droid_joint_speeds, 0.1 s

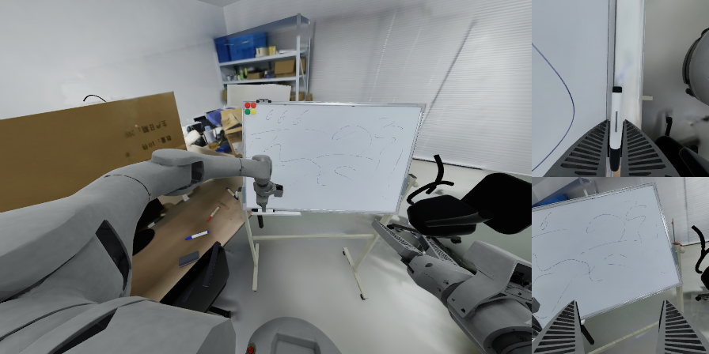R joints -139 -36 19 -166 46 4 -29, 364 -245 279, 94 3 -34, -7 -95 -30, 119. L joints -29 33 103 -82 -18 57 -45, 632 210 27, 22 11 -97, -96 -14 -23, 19. Base. Head 12 36. Camera 49 37 674, 79 20 -58, 19 -98 -8

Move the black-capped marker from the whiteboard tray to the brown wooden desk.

[0.00, 0.00, 0.00, 0.00, 0.00, 0.00, 0.00, 0.01, 0.00, -0.02, 0.00, 0.10, 0.00, -0.02, 0.00, 0.84, 0.000, 0.000, 0.00, 0.00, 0.00]
